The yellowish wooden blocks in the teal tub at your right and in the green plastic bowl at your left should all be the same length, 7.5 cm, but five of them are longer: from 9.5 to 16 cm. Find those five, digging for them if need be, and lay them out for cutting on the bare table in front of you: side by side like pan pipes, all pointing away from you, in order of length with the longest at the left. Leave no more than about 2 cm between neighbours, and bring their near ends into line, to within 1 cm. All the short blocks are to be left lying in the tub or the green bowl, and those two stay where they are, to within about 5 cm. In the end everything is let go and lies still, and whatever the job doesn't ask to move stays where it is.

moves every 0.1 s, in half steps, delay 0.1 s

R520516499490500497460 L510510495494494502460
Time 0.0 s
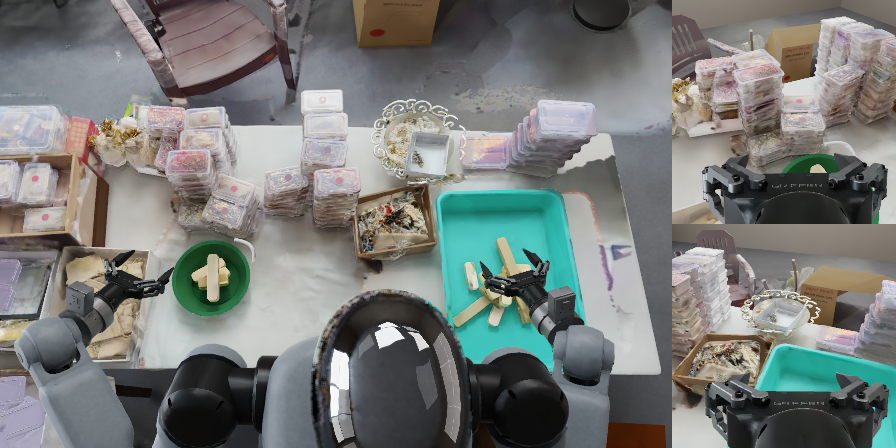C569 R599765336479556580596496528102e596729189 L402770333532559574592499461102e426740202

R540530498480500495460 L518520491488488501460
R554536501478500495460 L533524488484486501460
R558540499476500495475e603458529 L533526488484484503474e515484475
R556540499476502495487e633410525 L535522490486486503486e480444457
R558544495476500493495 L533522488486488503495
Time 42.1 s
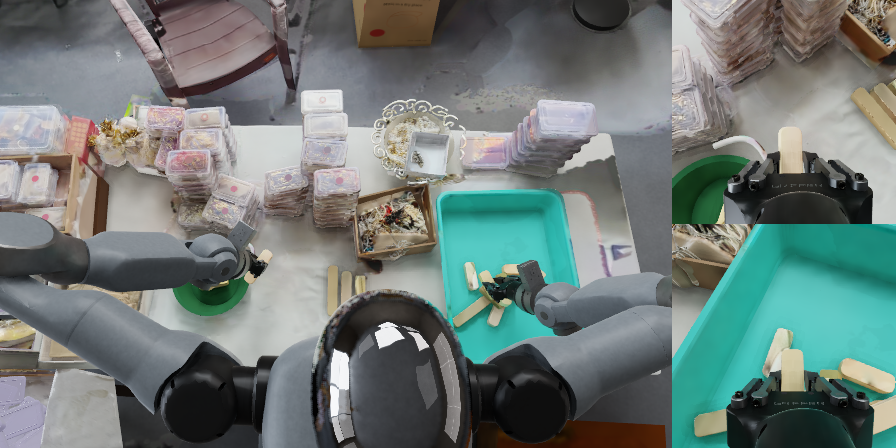C569 R608818332482590540592500539026e649665290 L460801339519595526583499444027e386663300

L554504499498490502490
L560510495496484504490
L578506496498486502490
L552504499498490500490
R500494500 L550508497498490500490
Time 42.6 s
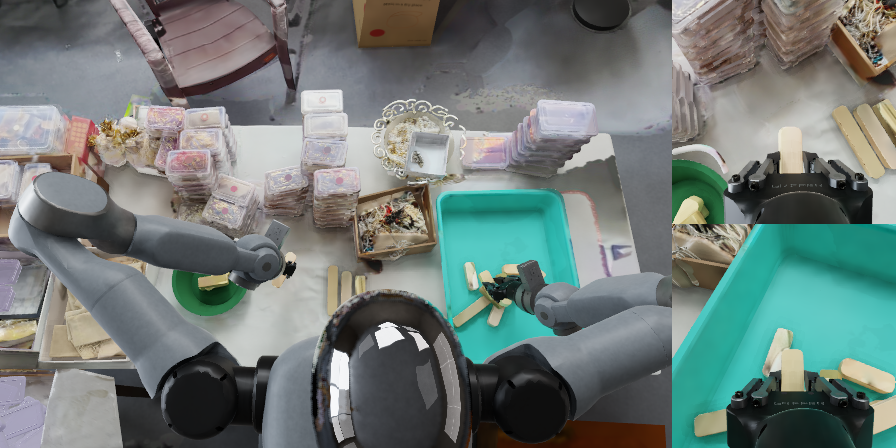C569 R608818332482590540592500539026e649665290 L475803338513596524589499454027e399668318

R500486500 L558514497498484504490
R498482498 L574514494498484502490
R496488498 L550508501500490500490
R496478498 L546512496498490500490
R496462498 L556518493498486502490
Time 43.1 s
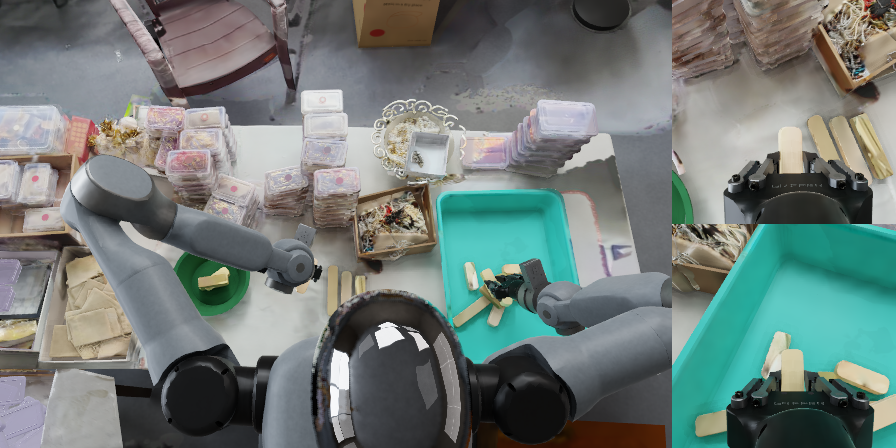C569 R608815333483590541592500539026e649662289 L489806335509597522594499465027e412674329

R496454498 L573520492498486500490e588526549
R496470498 L546512496500490500490e568504534
R496488498 L544512500500490502490
R498498498 L556520493498486502490
L575522490498486500490
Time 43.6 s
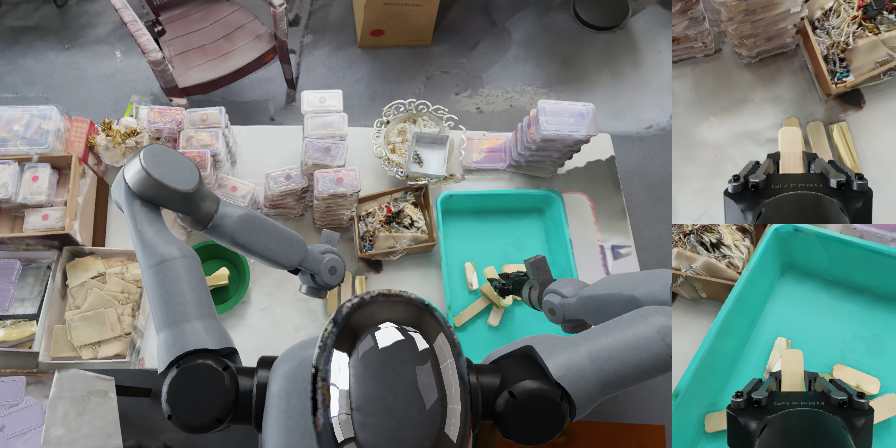C569 R608808332483590541592500539026e647655288 L503810332505598521597500476027e428680337

L546514494500490500490e553520517
L546514496500488500490e551522513
L556518493498486502490
L569520489498486500490
L548514498500488500490
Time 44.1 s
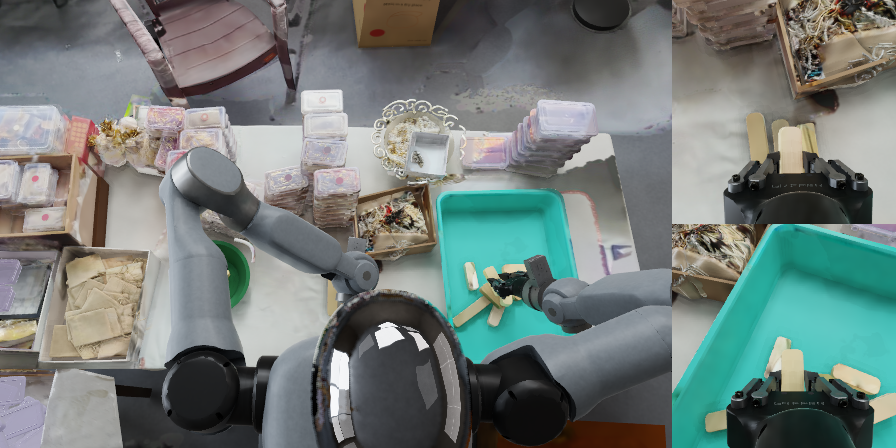C569 R608808332483590540592500539026e647655288 L517815329503598519599500487027e443689341

L538512498500490500490
L536510498500490500490e522538497
L536510494498492500490e520540495
L530508496498494500490
L524506499500494500490
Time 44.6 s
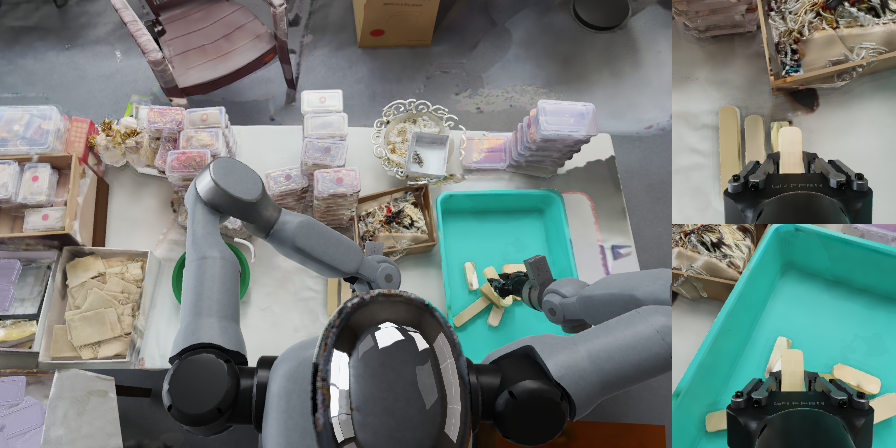C569 R608808332483590540592500539026e647655288 L526818327501598518600500495027e451697341

L518504499
L516504499500496500490
L514504499
L512504499500496500490
L512502499
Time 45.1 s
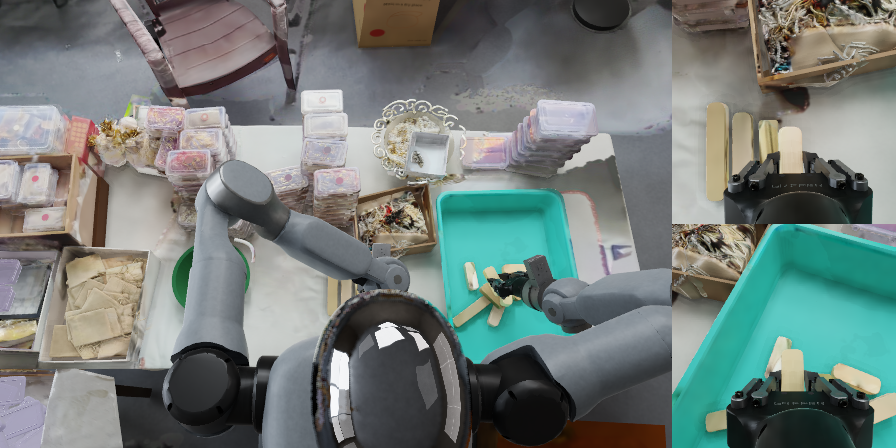C569 R608808332483590540592500539026e647655288 L530819326501598518600500498027e455700341

L512504499500496500490
L510504499
L506502500
hold
hold
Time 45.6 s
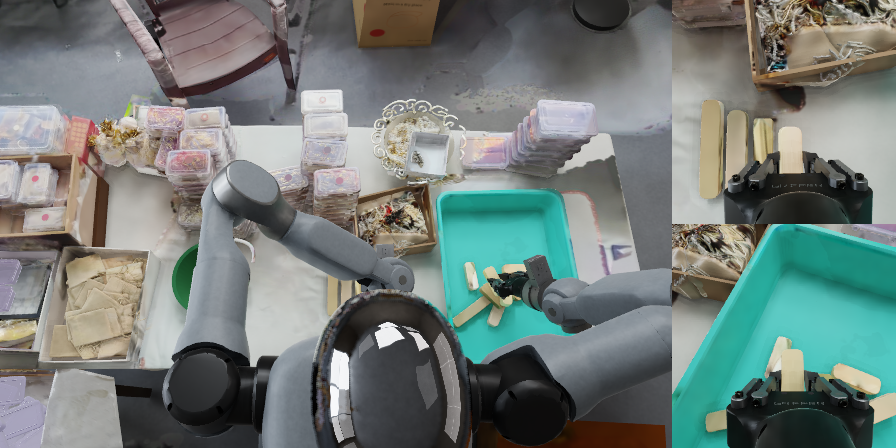C569 R608808332483590540592500539026e647655288 L532819326500598518600500499027e457700341

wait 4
R503510520 L502514496498500502490
R506522540 L502526494
R511530559 L500534498500502502505
R513536563498500498490 L498536502
R513532555 L498530504
R513538553e495538528 L498520504
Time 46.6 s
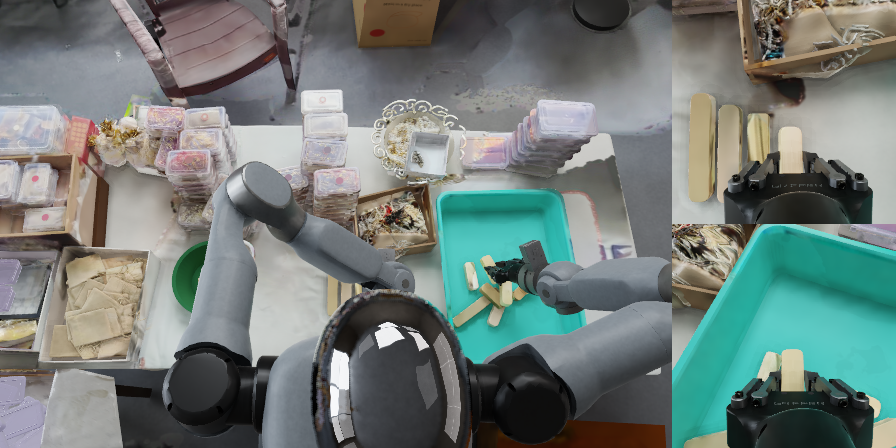C569 R609814342482590539592501539026e647661292 L533825325500599517600501499027e463700341

R514548549e490546536 L498514502
R512542541 L500510502
R507538522500500498505 L498504502500500500514
R506542508 L500502502500500500507
R504534502
